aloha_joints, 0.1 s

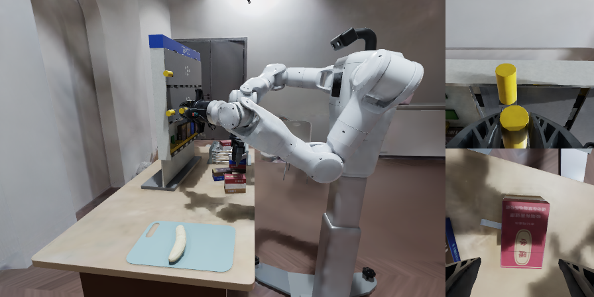R joints 5 -66 -20 -93 -17 -34 62, 428 -16 140, 9 5 -99, -29 96 2, 66. L joints 67 -97 -99 -101 -103 35 40, 609 92 356, 86 -50 -1, 0 -1 100, 20. Camera 317 903 447, 17 -95 -27, -98 -17 0
[1.166, -1.700, -1.732, -1.770, -1.802, 0.614, 0.704, 0.23, 0.084, -1.153, -0.346, -1.621, -0.291, -0.597, 1.082, 0.74]

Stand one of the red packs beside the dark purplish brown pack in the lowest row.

[1.166, -1.700, -1.732, -1.770, -1.802, 0.614, 0.704, 0.18, 0.074, -1.170, -0.352, -1.606, -0.282, -0.581, 1.092, 0.74]
